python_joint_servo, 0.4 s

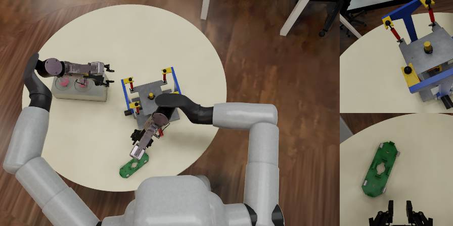R joints 84 17 -100 -92 21 6 53, 314 120 116, -20 49 -85, 57 76 31, 21. L joints -95 40 108 -47 -49 -17 -69, 588 202 221, 17 -66 -73, -94 13 -33, 36. Camera 63 -4 1176, 33 -2 -94, -11 -99 -2
right.servo_j([1.459, 0.302, -1.743, -1.603, 0.373, 0.100, 0.928])
right.gripper.move(0.021)
left.servo_j([-1.655, 0.691, 1.885, -0.817, -0.858, -0.304, -1.197])
left.gripper.move(0.036)

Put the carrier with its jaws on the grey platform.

right.servo_j([1.233, 0.294, -1.707, -1.563, 0.578, 0.354, 0.859])
right.gripper.move(0.020)
left.gripper.move(0.037)
